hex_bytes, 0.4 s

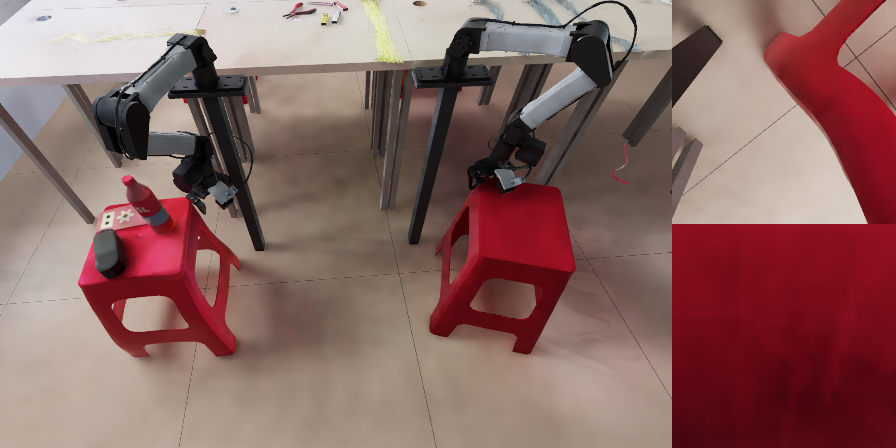R 477 874 882, -7 99 10, -90 -2 -43, 98. L -423 889 823, -5 100 1, -60 -3 -80, 98. Camera 550, -2 78 63, 100 2 0

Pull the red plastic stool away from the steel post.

7F97377D27C27E888F0005D28BF87D6CB63786B000
